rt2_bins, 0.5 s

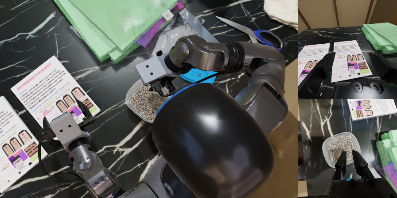R 215 -63 78, 10 59 -80, 98 -18 0, 14. L 292 148 106, 93 -13 -34, -14 -99 -1, 82. Camera 21 96 914, 20 -16 -97, -63 -78 0

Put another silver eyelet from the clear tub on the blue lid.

0 128 139 114 128 127 137 214 128 128 128 128 128 128 0
